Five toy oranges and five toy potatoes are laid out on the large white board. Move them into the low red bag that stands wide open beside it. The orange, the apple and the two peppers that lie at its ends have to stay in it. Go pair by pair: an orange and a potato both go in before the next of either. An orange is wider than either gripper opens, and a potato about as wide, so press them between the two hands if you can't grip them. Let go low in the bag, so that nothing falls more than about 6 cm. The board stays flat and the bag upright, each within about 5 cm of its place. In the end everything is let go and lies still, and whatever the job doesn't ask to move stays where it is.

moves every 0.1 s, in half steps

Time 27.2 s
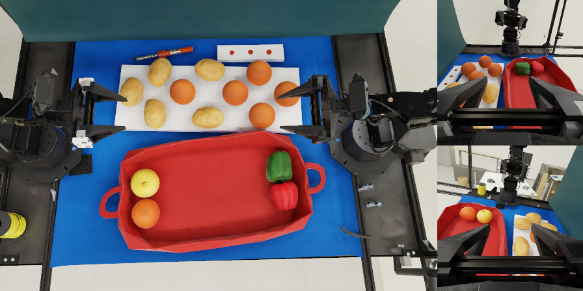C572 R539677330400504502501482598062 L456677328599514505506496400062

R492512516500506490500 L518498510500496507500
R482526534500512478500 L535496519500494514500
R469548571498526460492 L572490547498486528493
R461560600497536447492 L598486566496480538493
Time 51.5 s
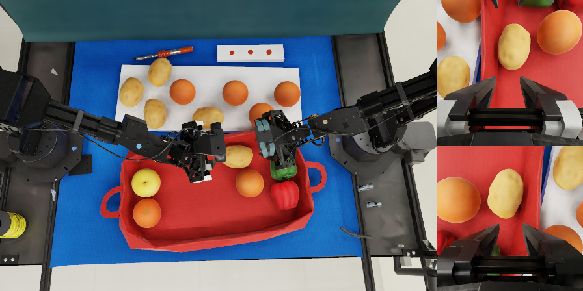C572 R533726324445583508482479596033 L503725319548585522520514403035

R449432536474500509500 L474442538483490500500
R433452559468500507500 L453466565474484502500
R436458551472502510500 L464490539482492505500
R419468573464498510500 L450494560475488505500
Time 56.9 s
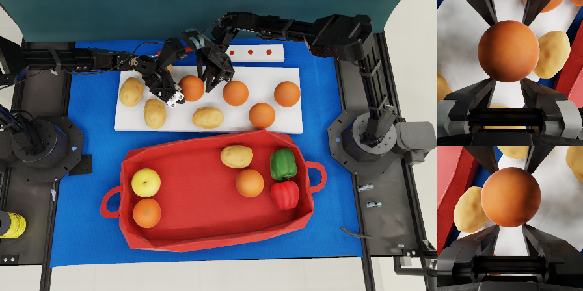C572 R494730371457572446454534582033 L478730362545589494554467422035

R491412503504500505500 L510420510505500496500
R491458503504500505500 L510458510506500495500
R492496502504500505500 L512490508504500493500
R492502502503500507500 L513496506503500495500
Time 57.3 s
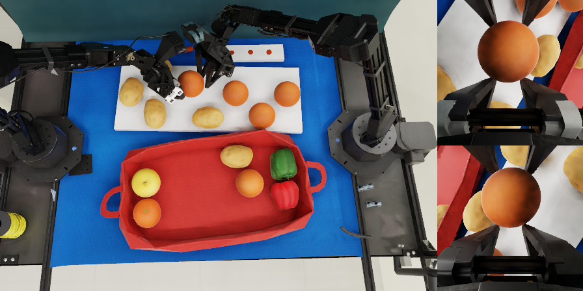C572 R494725372457573447453532582033 L478725362546589495553468422035

R490498500 L510496507
R489494498 L509494504
R491494499 L509492504
R492494497 L509492504
R492494497 L509492504
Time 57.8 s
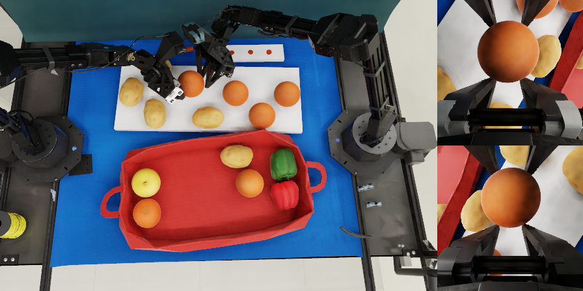C572 R494725372456573447453531582033 L478726363546589495554468422035

R492494497 L509492504
R492494497 L508492506
R493498496 L509492504
R493496496 L509492504
R493496496 L508492503
R493496496 L508492503
R493496496 L508492503
R493482496 L508478503
R493466496 L508464503
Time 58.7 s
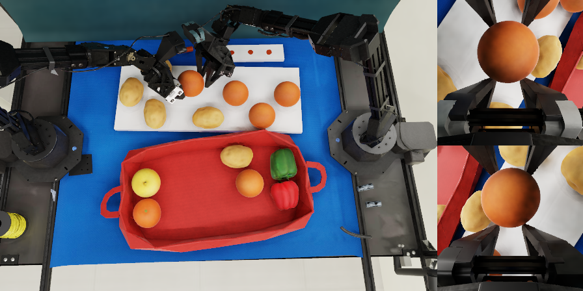C572 R494725372456572447453532583033 L478726363545589495554468422035

R493436488 L507434497
R492408483503500502500 L508406491503500495500
R490412440513500506500 L506414448511504498500
R486428399519502511500 L501432406517506500500
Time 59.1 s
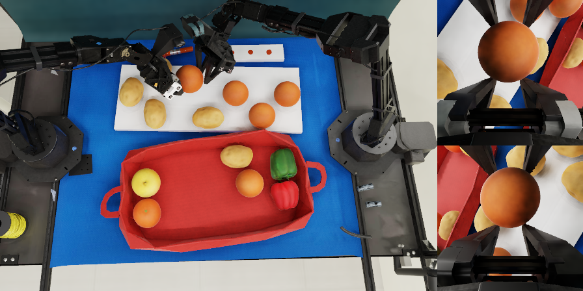C572 R494715368454573450455530584033 L478715359545589498556470423035

R486460360522502510500 L499462369521512505500
R485480345524502511500 L494482356523514506500
R484486346523504513500 L494490356525514505500
R483486351523506513500 L493492360525514505500
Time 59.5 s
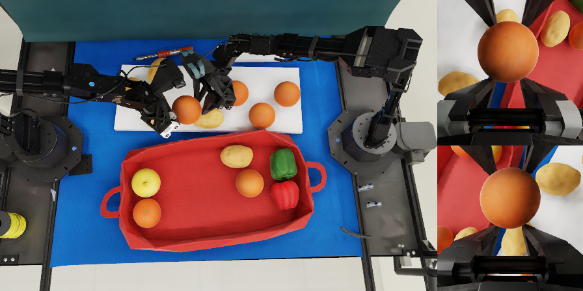C572 R492713343450577460456517588033 L477713334539592505554482418035

R485486355523506513500 L495490366525514505500
R486486360524506514500 L494490370525512505500
R488488371524506514500 L497492380525510505500
R489492381523506513500 L499496388525510505500
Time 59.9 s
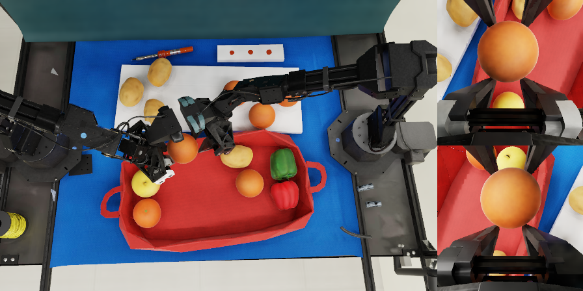C572 R491713320445578470458505591034 L475713312536593512549493413035

R490506394517504511500 L500510401518508502500
R490516404510500510500 L500522408510504500500
R490542433508498506500 L502544436508500498500
R492568456506500502500 L503562456506500499500
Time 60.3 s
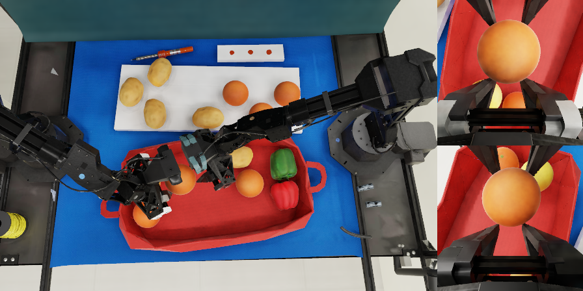C572 R490717300442577475459499591034 L473719292534592516546498411035

R494580481 L507568483
R493580500 L506570502
R492572512 L504566512506500499500
R494564513 L503560517506500499500
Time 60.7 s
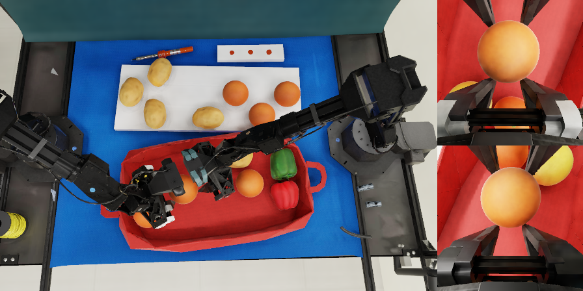C572 R490730297442578475458498591034 L474730289535592516547498412035

R492554512 L502550516506500499500
R492546512 L502544516506500499500
R492534512 L503532517506500499500
R494526513 L503526517506500499500
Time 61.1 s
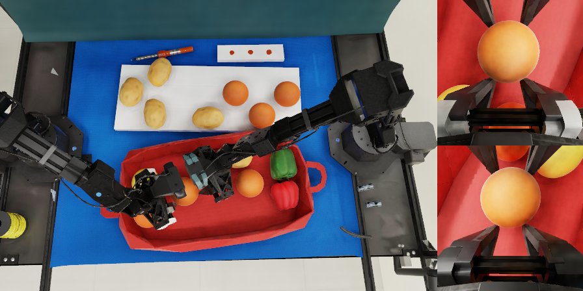C572 R490737297442578475459498591034 L474738289535592516547498412035

R502516516 L497514512
R506508519 L489506509
R514494522 L479492505
R519480525 L474482502
